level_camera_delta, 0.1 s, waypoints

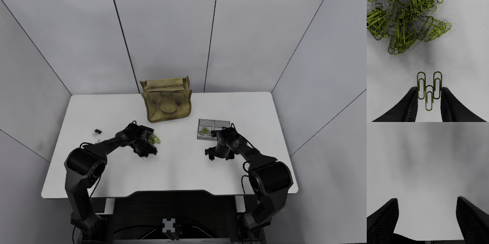R 164 941 368, 0 100 0, 100 0 1, 60. L -188 975 402, 0 100 -1, 94 -1 -34, 23. Camera 1030, 0 86 51, 100 0 0

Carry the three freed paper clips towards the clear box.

R500501500499500500501 L609506481500468501499
